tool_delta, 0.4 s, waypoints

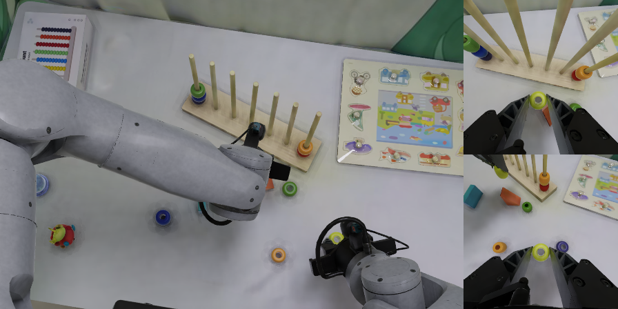R 185 1023 145, -13 88 46, 97 0 26, 28. L 36 1027 293, 9 91 41, 97 1 -24, 27. Camera 1092, 0 96 28, 100 0 0

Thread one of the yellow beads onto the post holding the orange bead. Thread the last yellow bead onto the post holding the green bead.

R597493450500503500472 L562453427485502529473
